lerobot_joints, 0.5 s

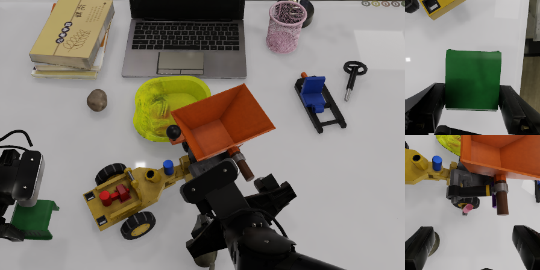R joints 56 79 -50 -50 42 59, 270 -87 152, 68 7 -73, 41 -86 31, 84. L joints 2 98 -65 -11 67 97, 285 260 86, -2 -20 -98, -100 4 1, 54. Camera 6 -37 726, 56 -1 -83, -1 -100 0
{"right_j1.pos": 56.0, "right_j2.pos": 78.9, "right_j3.pos": -49.8, "right_j4.pos": -50.5, "right_j5.pos": 42.1, "right_j6.pos": 59.4, "right_grip.pos": 93, "left_j1.pos": 1.7, "left_j2.pos": 98.4, "left_j3.pos": -64.9, "left_j4.pos": -11.4, "left_j5.pos": 67.0, "left_j6.pos": 96.9, "left_grip.pos": 60}

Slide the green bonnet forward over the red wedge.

{"right_j1.pos": 57.0, "right_j2.pos": 82.2, "right_j3.pos": -50.5, "right_j4.pos": -32.4, "right_j5.pos": 28.5, "right_j6.pos": 46.2, "right_grip.pos": 100, "left_j1.pos": -5.8, "left_j2.pos": 94.6, "left_j3.pos": -67.4, "left_j4.pos": -10.1, "left_j5.pos": 67.2, "left_j6.pos": 72.5, "left_grip.pos": 14}
